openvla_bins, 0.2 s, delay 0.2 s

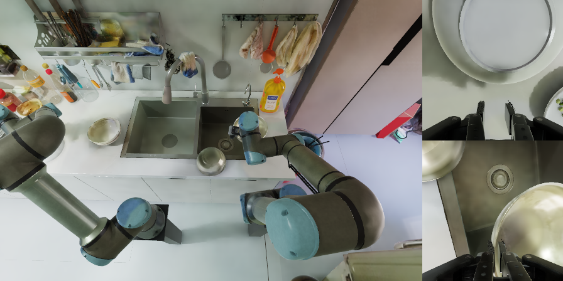R 188 5 1084, 16 24 96, 19 -96 21, 7. L -998 -37 1173, -32 27 91, -55 73 -41, 29. Camera 1229, -2 -50 -87

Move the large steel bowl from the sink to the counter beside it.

150 146 124 136 147 165 1 128 128 128 128 128 128 84
